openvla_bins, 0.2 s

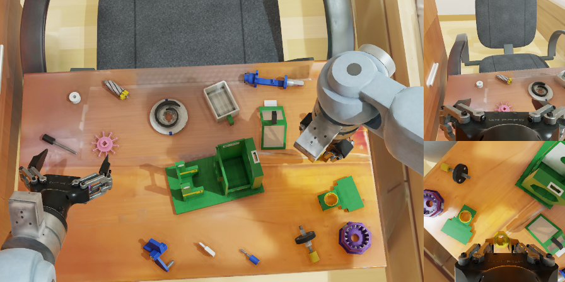R 188 23 1078, 0 31 95, -75 -62 21, 25. L -227 19 1012, 9 -57 82, 99 9 -5, 104. Camera 1099, 0 -31 -95

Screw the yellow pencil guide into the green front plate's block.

135 141 110 132 140 125 36 128 128 128 128 128 128 255
